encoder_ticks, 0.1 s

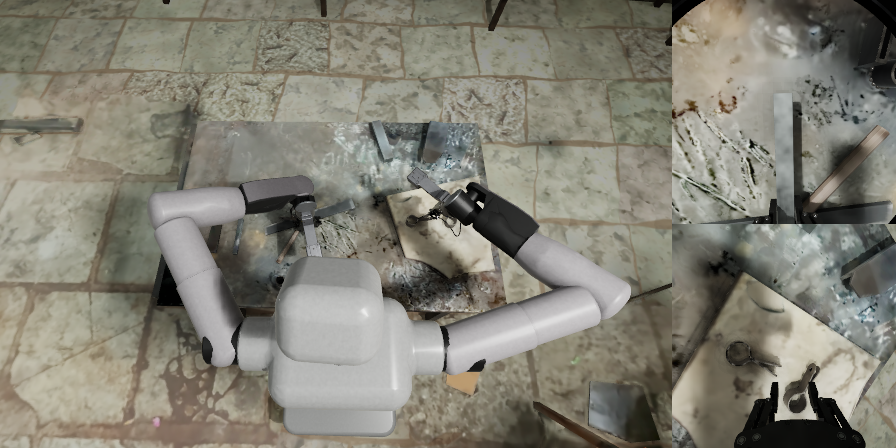R joints 114 70 -127 -115 79 57 -8, 443 -295 126, 43 -3 -90, 64 -69 33, 33. L joints -101 31 125 -98 1 -11 -60, 389 116 40, 3 1 -100, -25 97 1, 20. Camera -44 -2 1134, 38 2 -92, 3 -100 -1
3344,2847,608,739,2946,2698,1958,33,900,2395,3474,937,2064,1925,1369,20

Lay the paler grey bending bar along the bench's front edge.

3344,2847,608,739,2946,2699,1958,33,875,2405,3464,924,2049,1919,1353,7
